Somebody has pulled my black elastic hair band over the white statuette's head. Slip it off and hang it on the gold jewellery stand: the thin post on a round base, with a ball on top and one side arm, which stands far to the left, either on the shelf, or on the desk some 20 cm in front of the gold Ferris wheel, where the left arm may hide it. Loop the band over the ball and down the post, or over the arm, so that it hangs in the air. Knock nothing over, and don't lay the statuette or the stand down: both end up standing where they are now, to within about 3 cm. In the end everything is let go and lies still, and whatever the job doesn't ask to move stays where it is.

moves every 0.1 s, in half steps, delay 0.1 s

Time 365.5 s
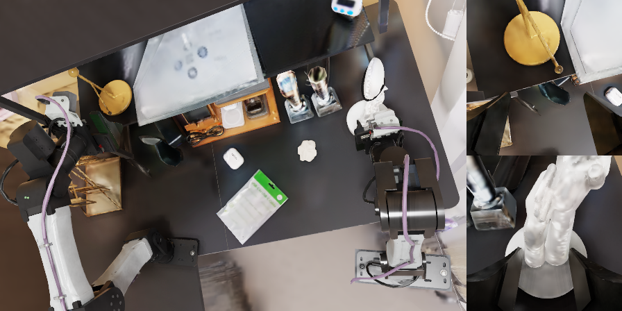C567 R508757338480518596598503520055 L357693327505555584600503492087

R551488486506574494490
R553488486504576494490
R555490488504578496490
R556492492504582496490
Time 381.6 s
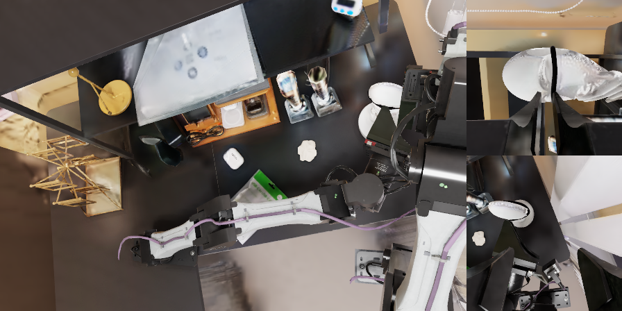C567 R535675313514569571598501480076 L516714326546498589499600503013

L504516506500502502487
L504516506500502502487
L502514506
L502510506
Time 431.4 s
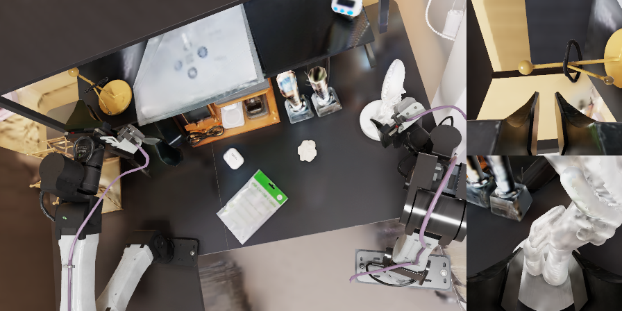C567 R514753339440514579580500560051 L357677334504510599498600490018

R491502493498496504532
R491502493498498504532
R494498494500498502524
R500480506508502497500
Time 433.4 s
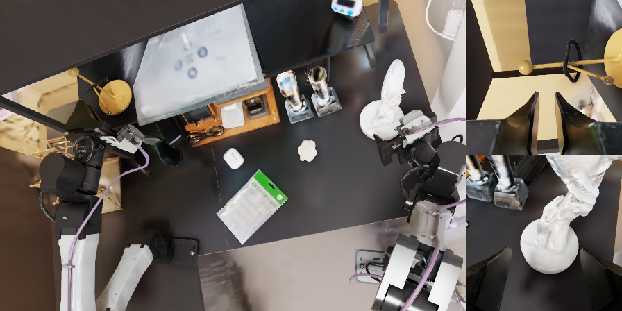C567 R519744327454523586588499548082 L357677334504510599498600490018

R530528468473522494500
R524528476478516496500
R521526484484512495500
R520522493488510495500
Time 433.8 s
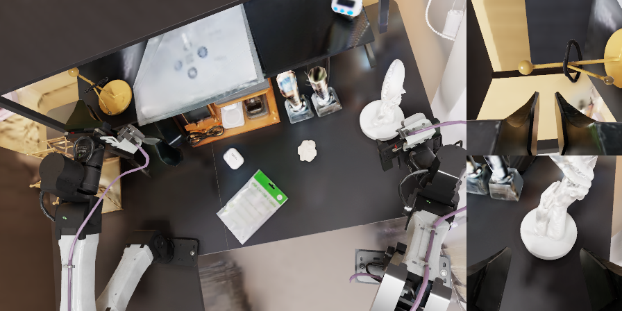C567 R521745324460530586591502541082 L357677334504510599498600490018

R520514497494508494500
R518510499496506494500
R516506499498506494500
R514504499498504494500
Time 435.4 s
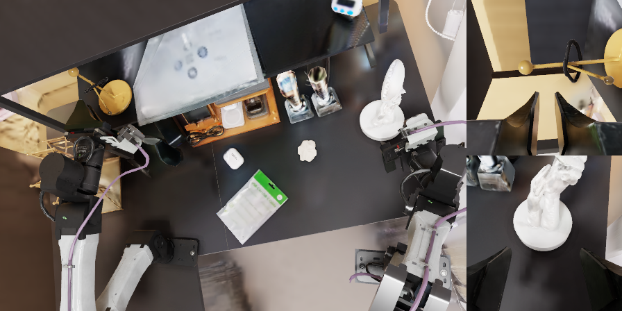C567 R523747323464535587593501538082 L357677334504510599498600490018

hold
hold
hold
hold
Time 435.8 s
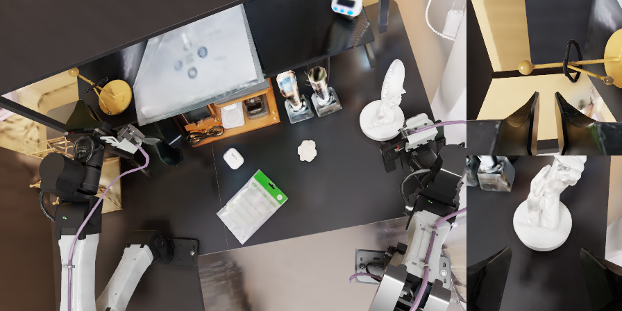C567 R523747323464535587593501538082 L357677334504510599498600490018

hold
hold
hold
hold
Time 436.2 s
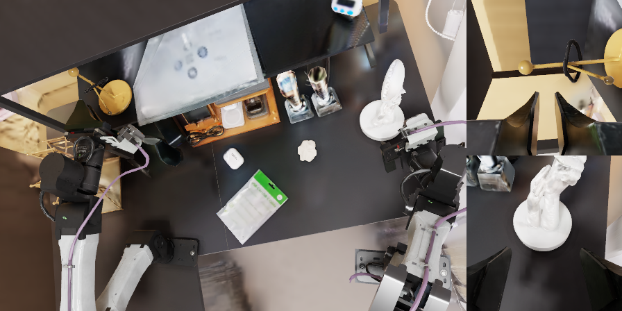C567 R523747323464535587593501538082 L357677334504510599498600490018

done
